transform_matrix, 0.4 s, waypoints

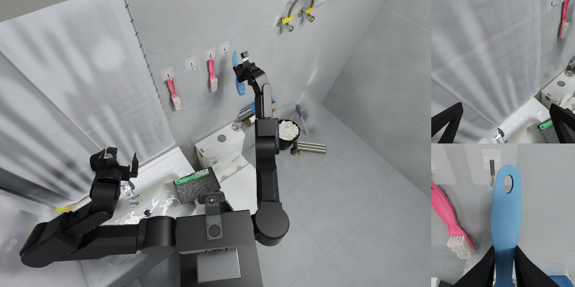R 756 -183 576, 84 42 -34, 45 -89 2, 22. L 265 308 680, 93 0 -36, -11 -96 -28, 99. Camera -119 -8 1383, 49 -3 -87, -10 -100 -2
right matrix: 0.297 0.454 0.840 0.756 0.168 -0.891 0.422 -0.183 0.940 0.016 -0.341 0.576; gripper: 0.022
left matrix: 0.341 -0.108 0.934 0.265 -0.296 -0.955 -0.003 0.308 0.892 -0.276 -0.358 0.680; gripper: 0.099

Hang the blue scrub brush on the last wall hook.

right matrix: 0.301 0.456 0.837 0.758 0.174 -0.890 0.422 -0.177 0.938 0.018 -0.347 0.573; gripper: 0.011
